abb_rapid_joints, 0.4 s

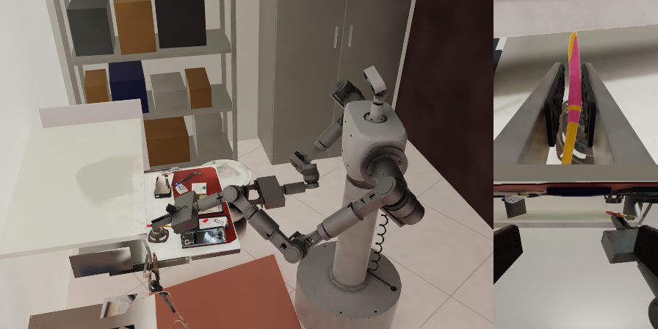R joints 135 -106 -150 -91 -39 73 -124, 536 68 45, 99 17 -3, -17 99 0, 88. L joints -136 -94 126 -78 14 64 -39, 857 265 79, 90 -1 -44, -2 -100 0, 12. Torso joints 29. Base. Camera 565 1660 1295, -3 -82 -56, -100 4 0
T_ROB_R: MoveAbsJ [135.4,-106.2,-149.9,-90.8,-39.0,72.9,-124.4], vmax, fine, tool0;
T_ROB_R: g_MoveTo 88.2;
T_ROB_L: MoveAbsJ [-135.6,-93.5,125.7,-77.6,14.2,64.4,-39.3], vmax, fine, tool0;
T_ROB_L: g_MoveTo 11.8;
Set_torso [29.0];
Set_base [0.0,0.0,0.0];

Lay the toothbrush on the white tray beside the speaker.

T_ROB_R: g_MoveTo 86.7;
T_ROB_L: MoveAbsJ [-132.9,-92.3,123.8,-76.5,21.4,65.5,-44.8], vmax, fine, tool0;
T_ROB_L: g_MoveTo 6.6;
Set_base [0.0,0.0,0.1];
